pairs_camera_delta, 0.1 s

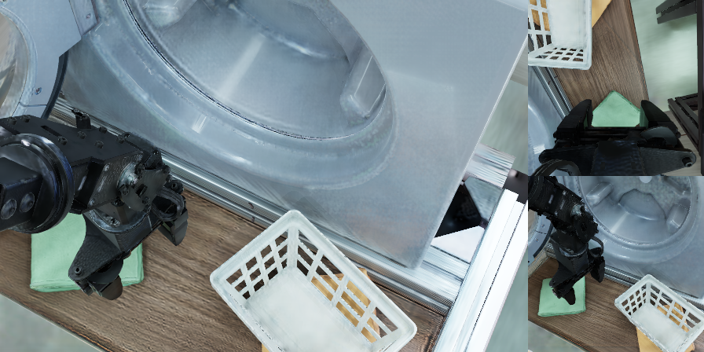R -95 60 599, -3 44 90, -70 64 -33, 50. Camera 679, 0 -49 -87

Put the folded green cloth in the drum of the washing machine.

position x=-25 y=-2 z=+11 rotation rx=-0.5 ry=-6.5 rz=-13.6
